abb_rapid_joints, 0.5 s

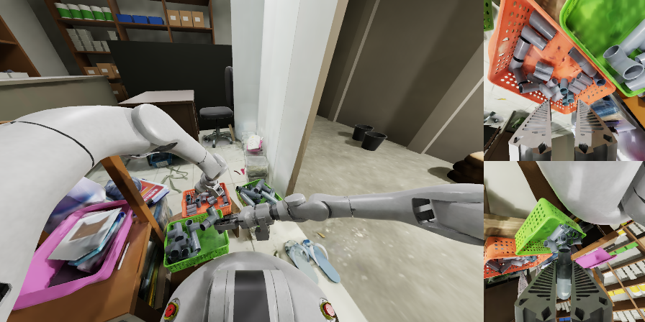R joints 14 -54 -106 -109 -102 4 -16, 402 120 197, 11 89 -44, -87 30 39, 36. L joints -50 6 153 -74 -27 33 -43, 635 280 135, 31 46 -83, -85 52 -4, 65. Base. Camera 39 23 759, 84 0 -54, 0 -100 0
T_ROB_R: MoveAbsJ [14.4,-53.8,-106.0,-108.6,-102.4,4.1,-16.3], vmax, fine, tool0;
T_ROB_R: g_MoveTo 36.1;
T_ROB_L: MoveAbsJ [-49.9,5.7,153.0,-73.9,-27.0,32.6,-43.0], vmax, fine, tool0;
T_ROB_L: g_MoveTo 64.9;
Set_base [0.0,0.0,0.0];

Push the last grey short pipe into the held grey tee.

T_ROB_R: MoveAbsJ [14.3,-53.8,-105.8,-108.5,-102.6,4.1,-16.3], vmax, fine, tool0;
T_ROB_R: g_MoveTo 0.0;
T_ROB_L: MoveAbsJ [-46.4,4.9,154.7,-69.6,-24.7,30.1,-42.4], vmax, fine, tool0;
T_ROB_L: g_MoveTo 66.3;
